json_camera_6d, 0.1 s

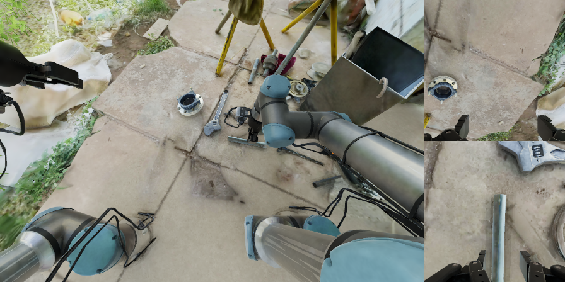R 170 -24 744, -2 41 91, 18 -90 41, 48. L -367 -139 415, -2 -5 100, -100 1 -2, 88. Camera 736, 2 -41 -91
{"right": {"position": [0.170, -0.024, 0.744], "rotation": [-0.983, -0.174, 0.056, 0.182, -0.896, 0.406], "gripper": 0.048}, "left": {"position": [-0.367, -0.139, 0.415], "rotation": [0.004, 0.999, 0.046, -1.000, 0.005, -0.023], "gripper": 0.088}}

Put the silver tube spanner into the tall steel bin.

{"right": {"position": [0.168, -0.014, 0.762], "rotation": [-0.981, -0.185, 0.059, 0.193, -0.892, 0.408], "gripper": 0.048}, "left": {"position": [-0.367, -0.139, 0.415], "rotation": [0.004, 0.999, 0.046, -1.000, 0.005, -0.023], "gripper": 0.088}}
